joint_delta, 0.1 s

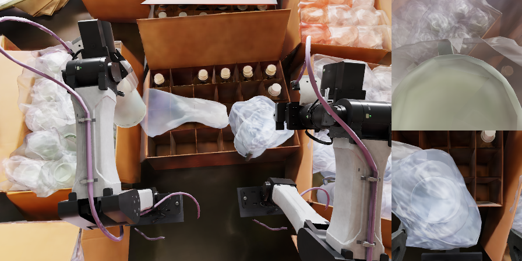R joints -9 61 80 -84 -3 -7, 204 -231 565, 43 -1 -90, -2 -100 0, 89. L joints 3 84 93 -63 -23 -28, 357 295 593, 53 42 -74, 62 -78 0, 87. Camera -15 48 1099, 34 -2 -94, -7 -100 -1

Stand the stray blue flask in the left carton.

R626474480496538579501 L616530537495441445459
